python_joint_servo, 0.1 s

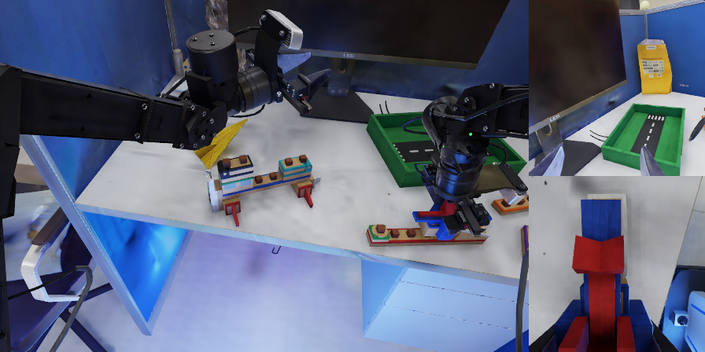R joints 1 97 67 -56 16 90, 313 -335 70, 4 -27 -96, -100 -3 -3, 58. L joints -33 114 80 41 25 8, 455 -82 285, 52 -85 9, -84 -52 -14, 53. Camera -57 8 536, 71 -2 -71, 0 -100 3
right.servo_j([0.009, 1.695, 1.176, -0.979, 0.287, 1.573])
right.gripper.move(0.058)
left.servo_j([-0.571, 1.994, 1.391, 0.707, 0.431, 0.146])
left.gripper.move(0.053)

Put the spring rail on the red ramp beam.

right.servo_j([0.009, 1.713, 1.181, -0.977, 0.286, 1.574])
right.gripper.move(0.017)
left.gripper.move(0.054)
